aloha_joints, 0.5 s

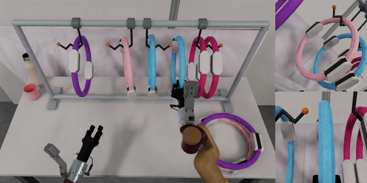R joints 24 22 -24 -117 36 38 -39, 576 -178 323, 100 -4 -7, -4 -100 0, 22. L joints 20 39 13 -116 -73 -19 -9, 449 167 199, 91 -36 20, -40 -65 64, 55. Camera 1 1 1008, 62 -1 -79, -2 -100 -1
[0.356, 0.675, 0.232, -2.031, -1.268, -0.326, -0.165, 0.78, 0.427, 0.377, -0.414, -2.048, 0.622, 0.657, -0.686, 0.31]

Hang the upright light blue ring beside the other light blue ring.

[0.357, 0.671, 0.229, -2.031, -1.266, -0.322, -0.166, 0.80, 0.525, 0.332, -0.396, -1.994, 0.644, 0.730, -0.688, 0.00]
